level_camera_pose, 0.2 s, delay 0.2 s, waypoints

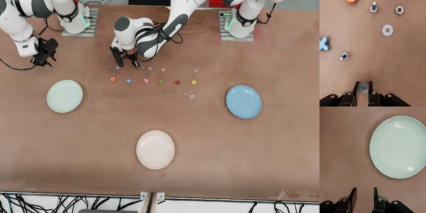R -545 859 520, 1 100 0, -49 0 -87, 32. L -140 1004 594, 2 100 4, -45 -3 89, 19. Camera 1033, 1 95 31, 100 -1 0
R364715380501600500451500413032 L465751398502600504455497589019

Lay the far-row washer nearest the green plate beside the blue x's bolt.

R364715380501600499451499413032 L462755395500600500456500590000
